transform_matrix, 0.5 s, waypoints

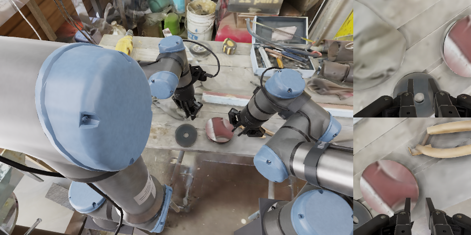R 290 -122 81, 12 19 -97, -48 -85 -22, 21. L 351 55 66, -14 -20 -97, -52 -82 25, 21. Camera -114 9 764, 54 12 -83, 13 -99 -6
right matrix: 0.868 -0.483 0.119 0.290 -0.497 -0.847 0.191 -0.122 0.009 -0.224 -0.974 0.081; gripper: 0.021
left matrix: 0.845 -0.517 -0.141 0.351 -0.535 -0.820 -0.204 0.055 -0.010 0.248 -0.969 0.066; gripper: 0.021

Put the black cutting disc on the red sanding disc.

right matrix: 0.868 -0.483 0.118 0.290 -0.497 -0.847 0.190 -0.122 0.009 -0.223 -0.975 0.081
left matrix: 0.819 -0.546 -0.175 0.329 -0.574 -0.783 -0.240 0.116 -0.006 0.297 -0.955 0.048
